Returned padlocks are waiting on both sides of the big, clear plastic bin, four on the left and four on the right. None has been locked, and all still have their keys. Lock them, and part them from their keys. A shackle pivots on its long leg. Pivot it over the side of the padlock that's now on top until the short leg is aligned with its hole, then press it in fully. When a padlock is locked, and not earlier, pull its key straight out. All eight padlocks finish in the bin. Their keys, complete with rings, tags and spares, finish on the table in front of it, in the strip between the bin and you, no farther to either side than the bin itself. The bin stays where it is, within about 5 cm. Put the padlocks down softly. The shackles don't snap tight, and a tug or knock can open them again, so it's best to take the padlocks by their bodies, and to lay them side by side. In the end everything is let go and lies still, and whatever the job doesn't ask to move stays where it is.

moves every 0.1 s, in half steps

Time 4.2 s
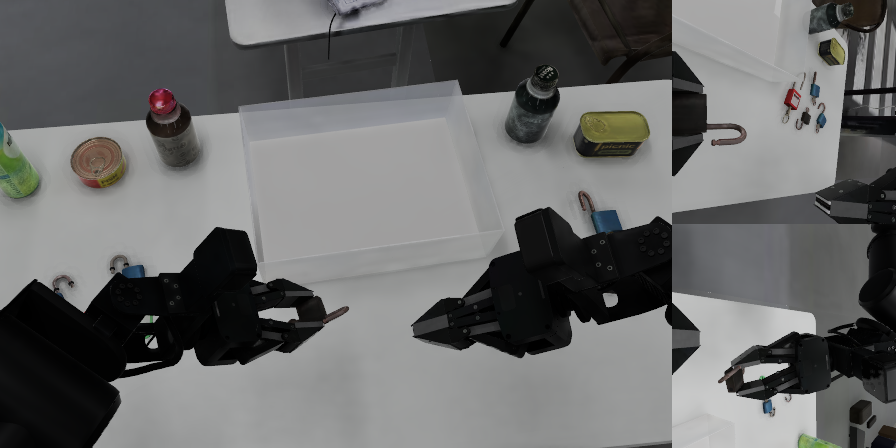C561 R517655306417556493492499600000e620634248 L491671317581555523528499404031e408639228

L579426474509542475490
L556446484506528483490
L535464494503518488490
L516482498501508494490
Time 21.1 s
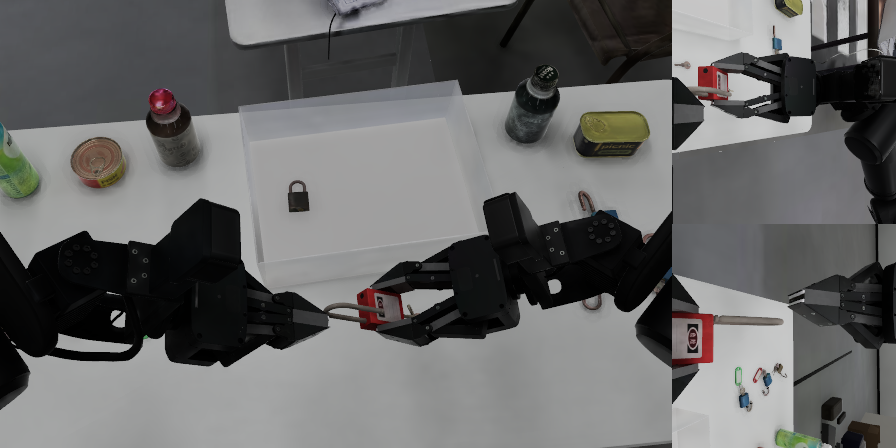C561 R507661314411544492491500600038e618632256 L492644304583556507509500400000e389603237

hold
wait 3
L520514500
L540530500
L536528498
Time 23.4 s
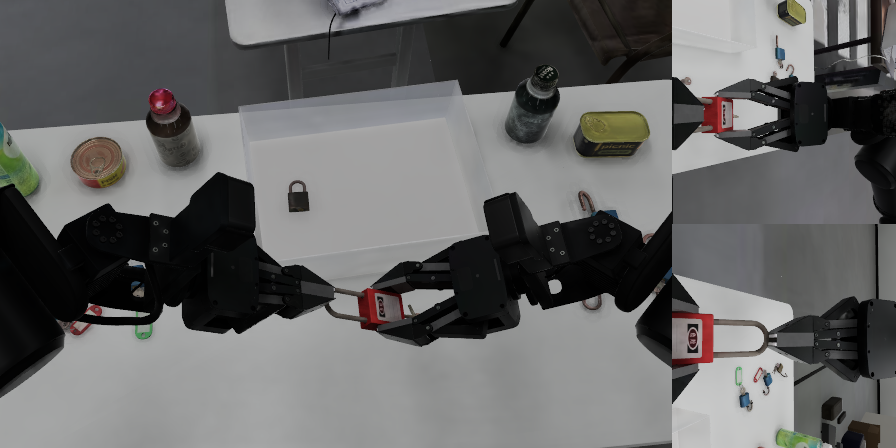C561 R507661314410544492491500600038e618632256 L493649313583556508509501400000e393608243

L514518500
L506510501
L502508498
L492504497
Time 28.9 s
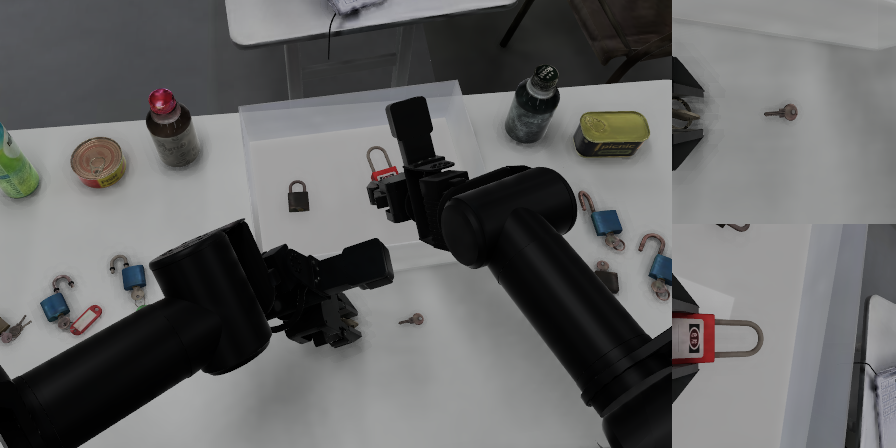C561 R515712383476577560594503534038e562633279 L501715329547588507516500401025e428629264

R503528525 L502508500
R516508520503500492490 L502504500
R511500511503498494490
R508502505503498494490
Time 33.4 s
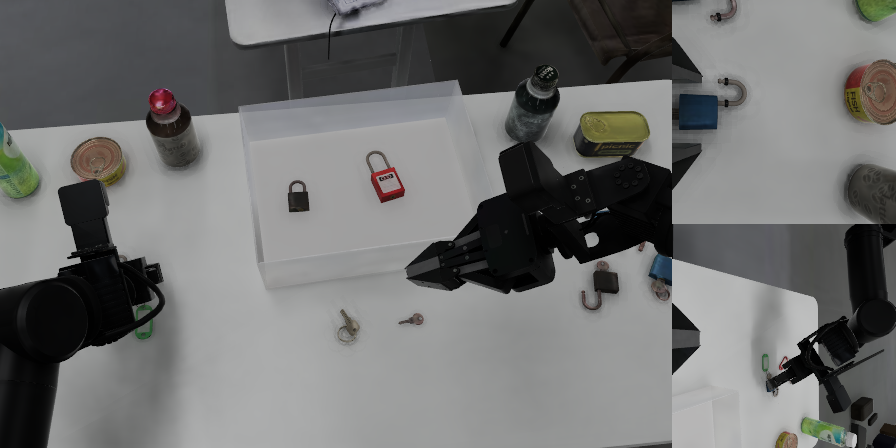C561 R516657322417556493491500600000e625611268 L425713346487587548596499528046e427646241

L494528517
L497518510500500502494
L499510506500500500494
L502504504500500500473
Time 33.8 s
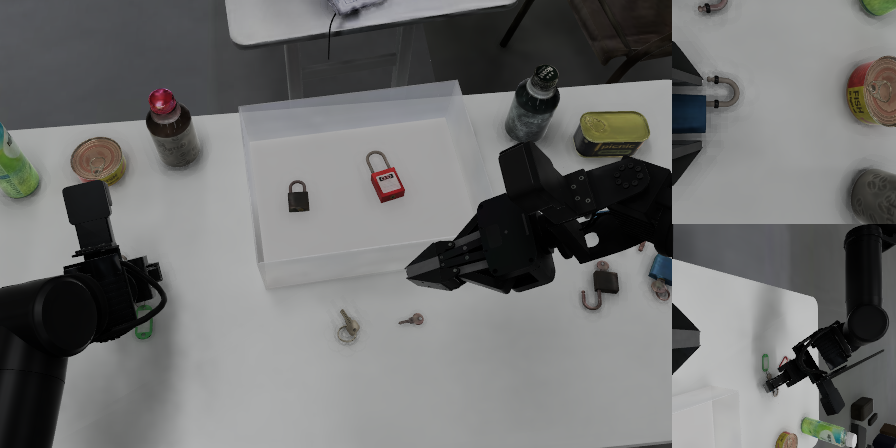C561 R516657322417556493491500600000e625611268 L424716348486587548596500528038e427645244

L500502500500500500476
L502502500500500500485
L500502500500500500488
L500488500500500500488
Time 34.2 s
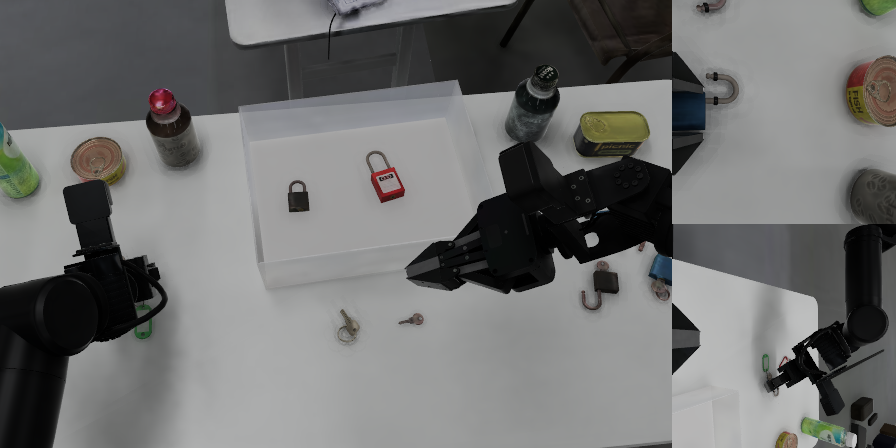C561 R516657322417556493491500600000e625611268 L424716348486587548596500528030e427645244

L500474498500500500488
L515444494504510500490
L530426487508522501490
L561424472516544502490
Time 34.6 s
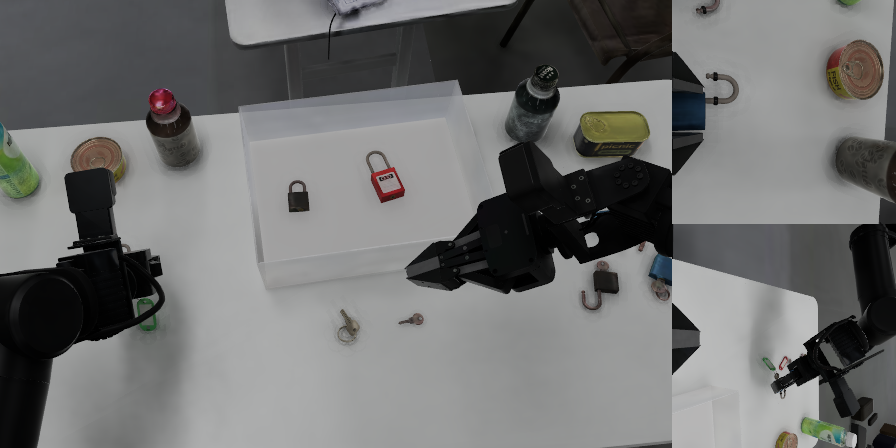C561 R516657322417556493491500600000e625611268 L430704346493584553599499515030e423645240

L589432459522560502490
L604442445522568502490
L609442441522572500490
L607440443523572496490
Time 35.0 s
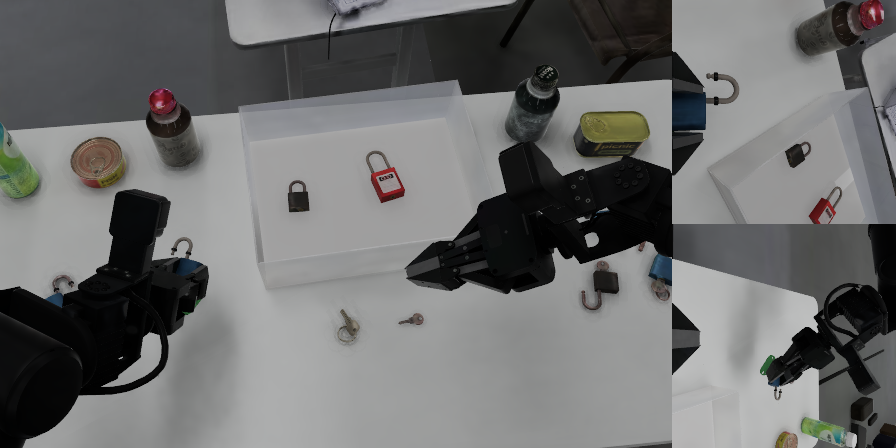C561 R516657322417556493491500600000e625611268 L450691338520575563596499471030e410640229

L607440443521572492490
L605440443519572490490
L606438445517570488490
L606436449516570484490
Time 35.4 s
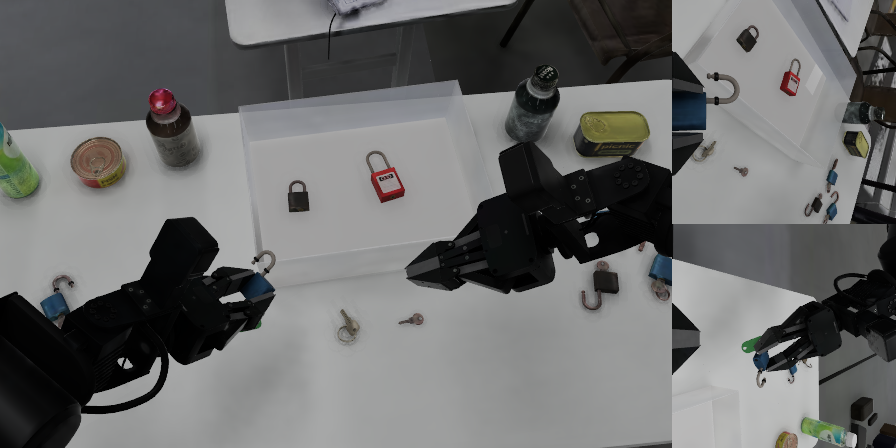C561 R516657322417556493491500600000e625611268 L473678327559562552567499426030e400631226

L608434449516570482490
L601436455512566481490
L599438456508566479490
L573452474506546485490
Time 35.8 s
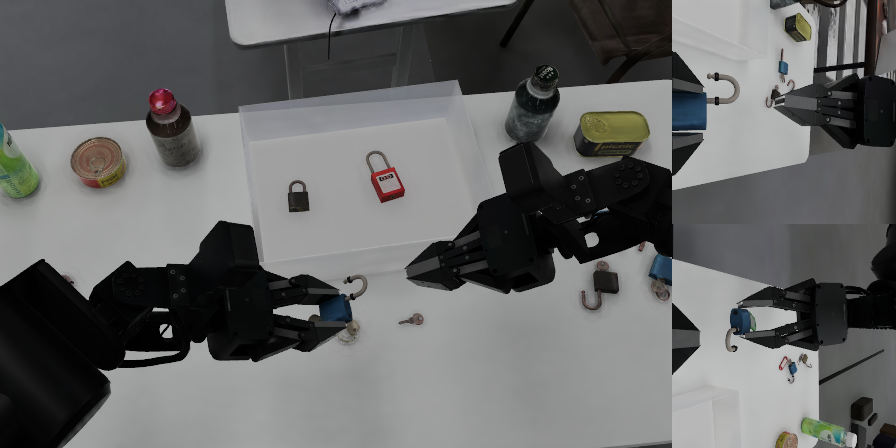C561 R516657322417556493491500600000e625611268 L497664314587547515517499402030e402630234

L548468487503528490490
L523482494503514494490
L506494503
hold
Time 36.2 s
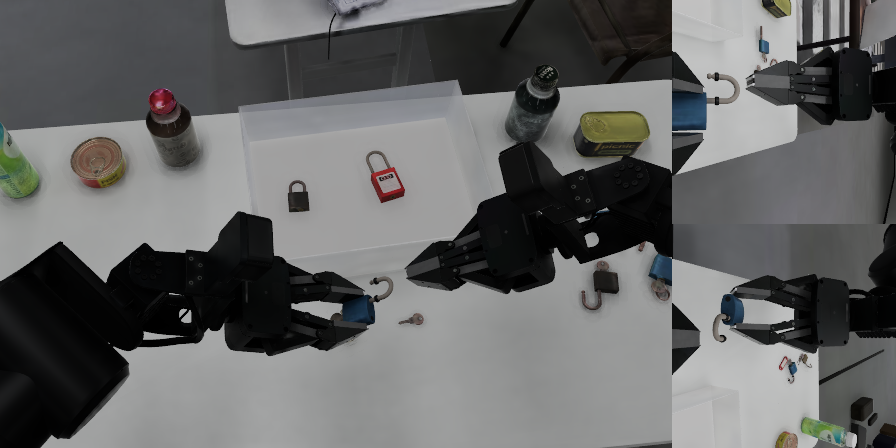C561 R516657322417556493491500600000e625611268 L502661313590544508509500400030e404631237

hold
hold
hold
hold
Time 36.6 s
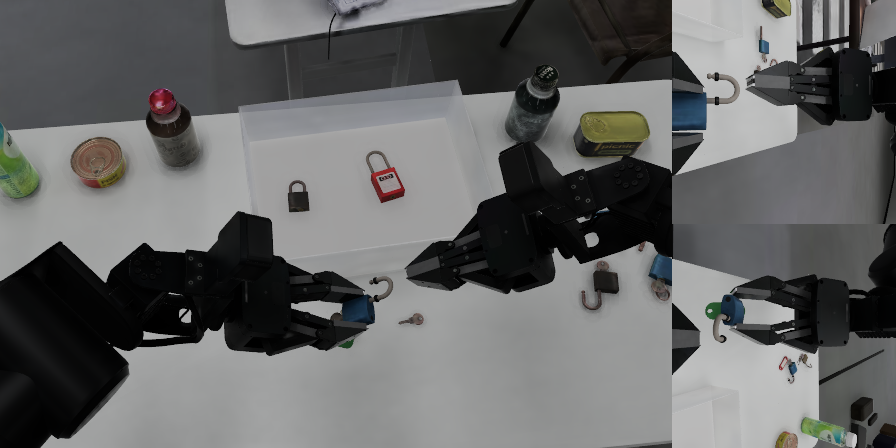C561 R516657322417556493491500600000e625611268 L502661313590544508508500400030e404631237

hold
hold
hold
hold
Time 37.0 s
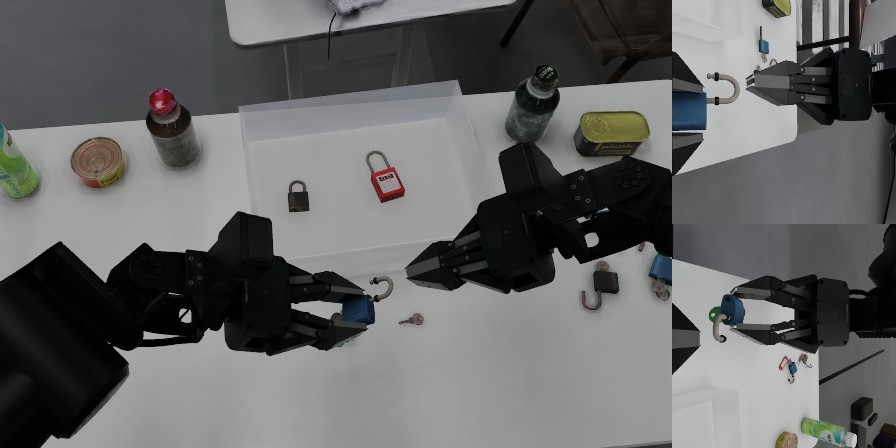C561 R516657322417556493491500600000e625611268 L502661313590544508508500400030e405631237

hold
hold
hold
hold
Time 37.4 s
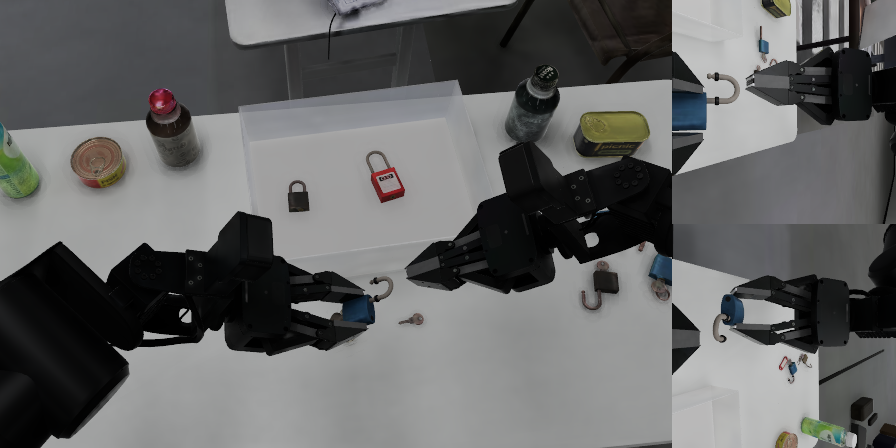C561 R516657322417556493491500600000e625611268 L502661313590544508508500400030e405631237

hold
hold
hold
hold
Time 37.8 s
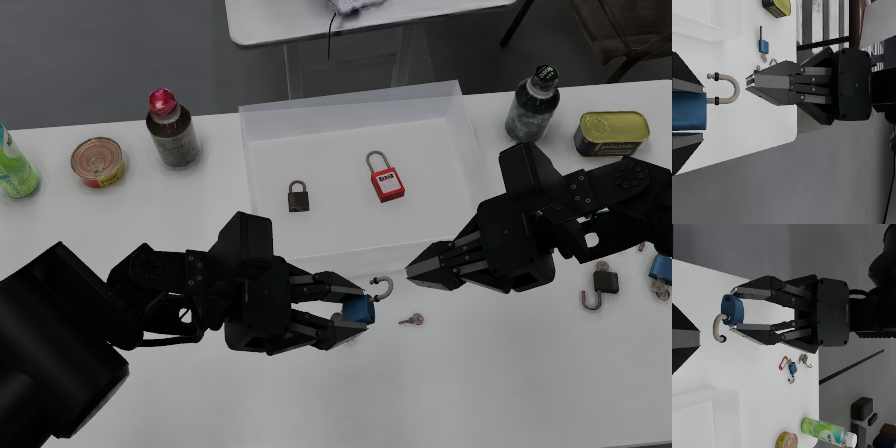C561 R516657322417556493491500600000e624612268 L502661313590544508508500400030e405631237

hold
R476520499500500504500
R452540499499500506500
R450522493
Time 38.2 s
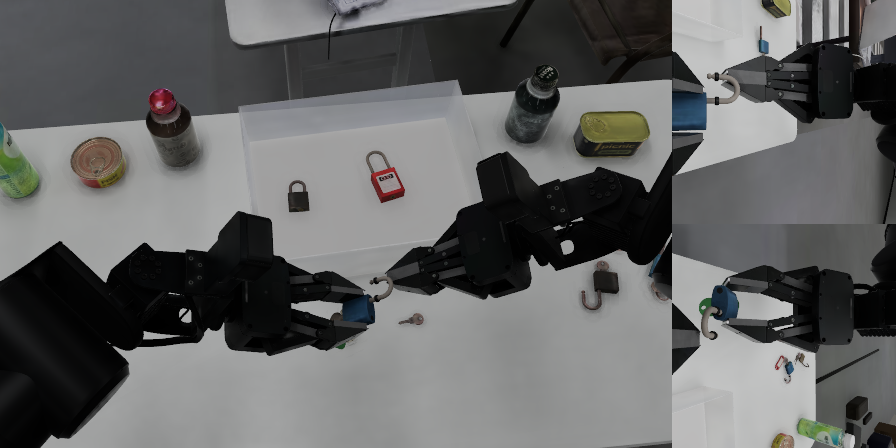C561 R512661323416554493491500600000e622614269 L502661313590544508508500400030e405631237

R462490494
R466460496
R466446496
R476456477
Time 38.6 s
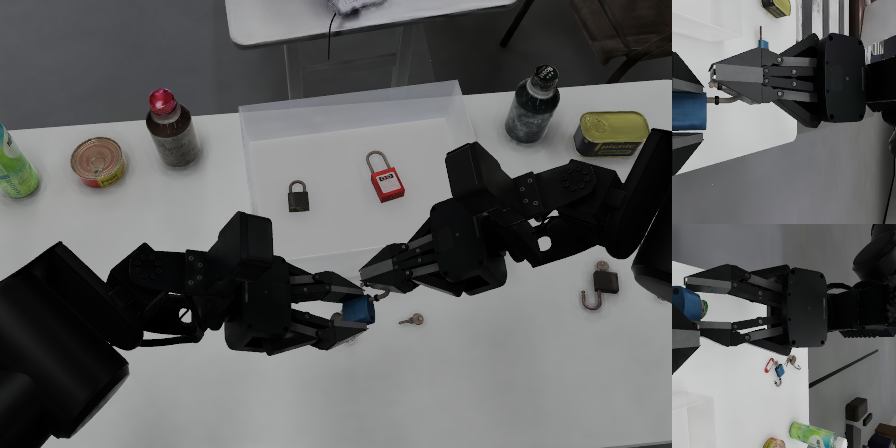C561 R504655320416554493492501600000e619614272 L502661313590543508508500400030e405631237

R488474459
R505496450
R511508451
R511514469
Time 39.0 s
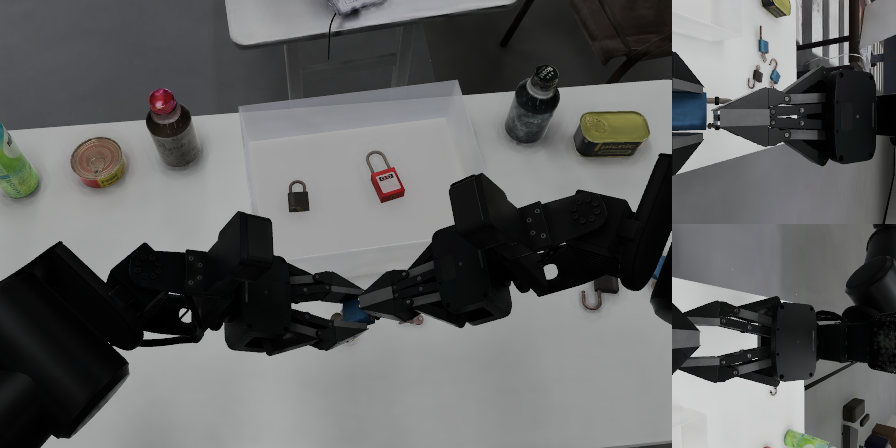C561 R504654312416554493491500600000e622613269 L502661313590543507508500400030e405631237

R510512485
R508506497
R510504499
R526488505
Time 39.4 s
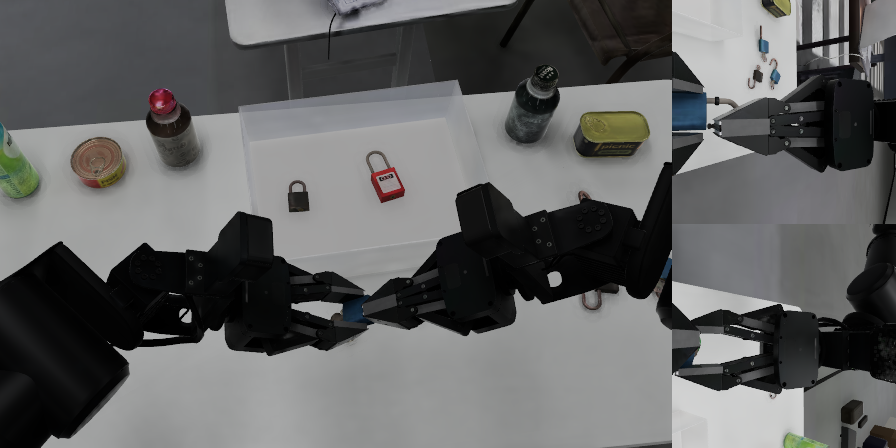C561 R506654311416553492491500600000e624613268 L502661313590544507508500400030e405631237

R539472510
R536490520
R524512521e503508490
R503524510e492520495
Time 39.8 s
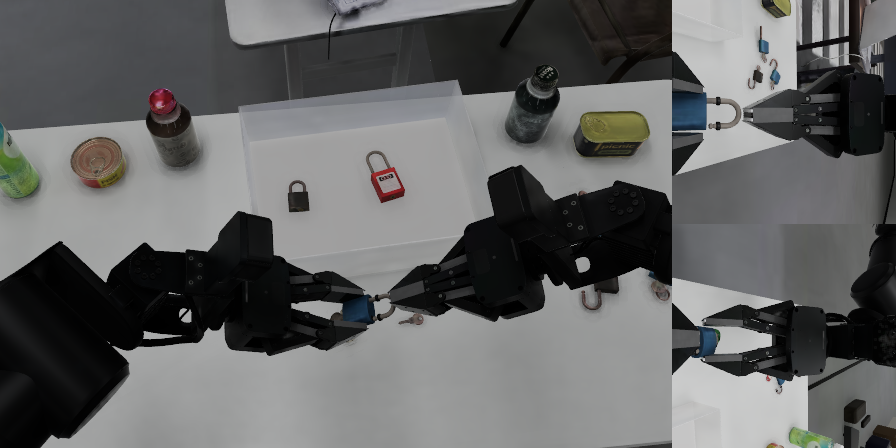C561 R511654314416554493491500600000e626612266 L502661313590544508508500400030e405631237

R482524500
R480516498
R486514497
R494510497
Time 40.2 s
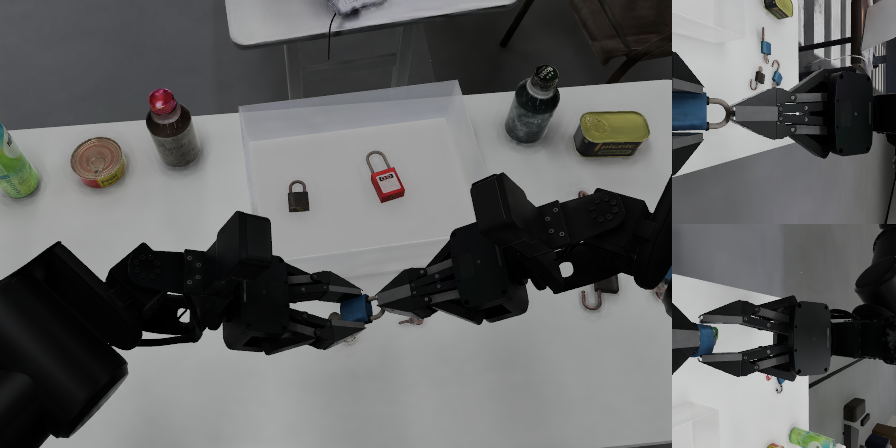C561 R508656314416554493492500600000e624614266 L501662314589544508509500400030e404631237

R496506496 L504496496
R506502497 L506496497
R516500498 L504496496
R532508499 L504496498
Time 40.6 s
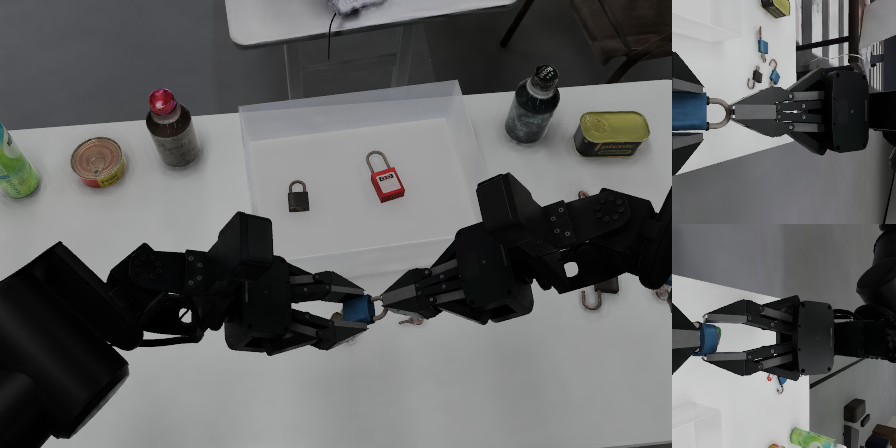C561 R510656314416553492491500600000e625614266 L502661313590543508508500400030e404631237

R542518501
R530516503 L496504502
R512508501 L496504502
L496504502
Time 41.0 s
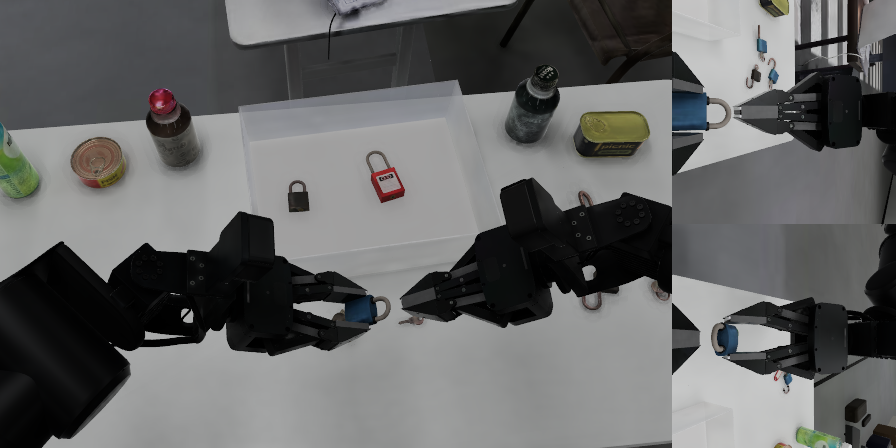C561 R515658314416554493491500600000e627613263 L502660313590543507508500400030e405631237

L496504502
hold
hold
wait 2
R504502500499500510514 L504500500501500490490
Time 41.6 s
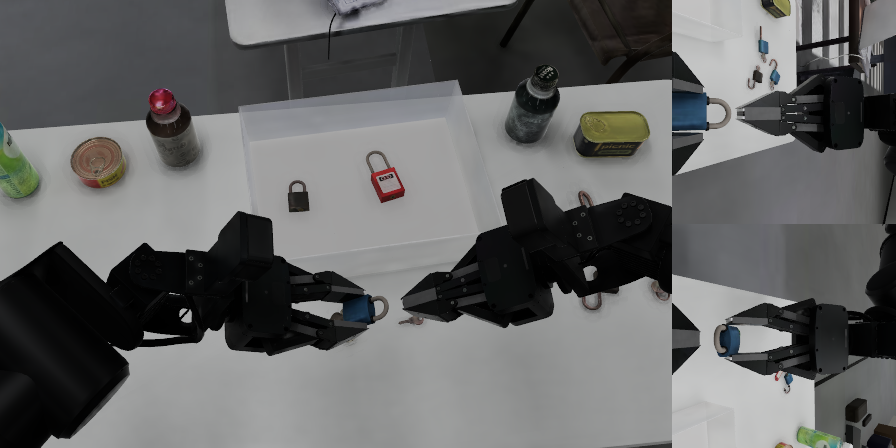C561 R515658314416554493491500600000e627613263 L502661313590543508508500400030e405631237

R508504501498502522508 L506498501502500480490
R514516503495504532515 L508502497499500472490
R510518503494502540510 L510502497500500464490
R500536500493502546526 L512504499500498460490
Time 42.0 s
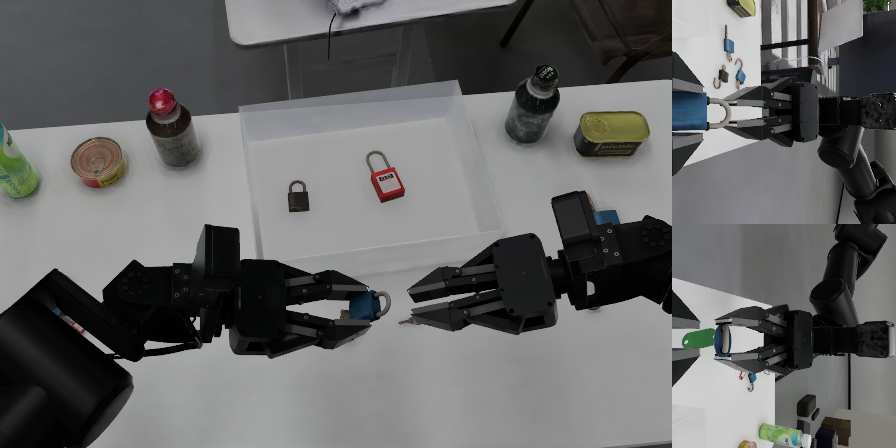C561 R516659315404528492491499600019e625620258 L503659314597521508508501400030e409637234

R490550499493502550521 L512504499501498458490
R484556498493502548513 L514504500501500458490
R480552500493504546500 L514504500501500458490
R482536502493504544500 L512502501502498460490
